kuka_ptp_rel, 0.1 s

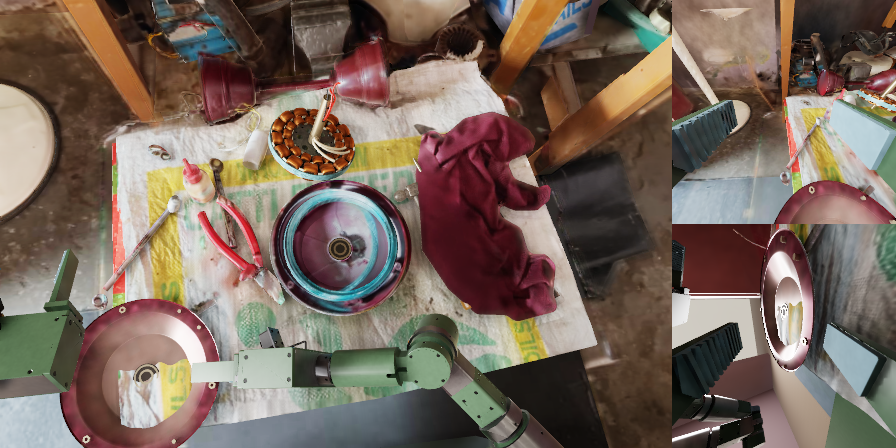R joints 113 -99 -128 -75 59 55 31, 330 197 69, 8 90 -42, -3 -42 -91, 74. L joints -70 -86 107 -142 20 56 -17, 464 395 189, 93 -1 -38, 0 -100 2, 86. Camera 287 72 743, 34 -7 -94, -11 -99 4

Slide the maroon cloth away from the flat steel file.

R: PTP_REL {A1 -0.09, A2 0.07, A3 0.10, A4 -1.22, A5 -0.59, A6 0.67, A7 1.02}
R: GRIP(75.8)
